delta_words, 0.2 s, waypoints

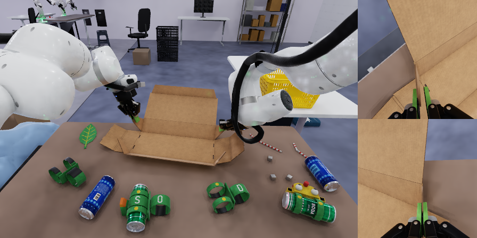R 203 523 740, -38 71 59, 93 31 22, 4. L -200 520 807, 33 94 -6, 82 -32 -48, 14. Camera 595, 1 54 84, 100 -1 0

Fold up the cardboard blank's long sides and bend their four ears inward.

R near 2 tipaway 3 close 4 L near 4 tipaway 1 cw 1 tipleft 1 open 1
